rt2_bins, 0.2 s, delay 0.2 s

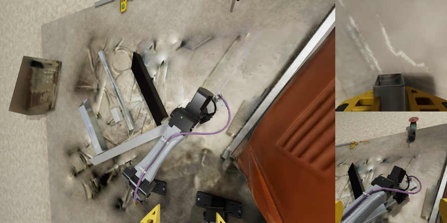R 267 -126 468, 89 12 -44, 4 -98 -18, 93. L 446 -107 18, 17 -26 -95, -86 -51 -1, 16. Camera 457 -170 696, -6 36 -93, 5 -93 -36

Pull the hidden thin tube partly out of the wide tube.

0 128 128 128 128 128 128 0 131 125 126 128 127 129 226
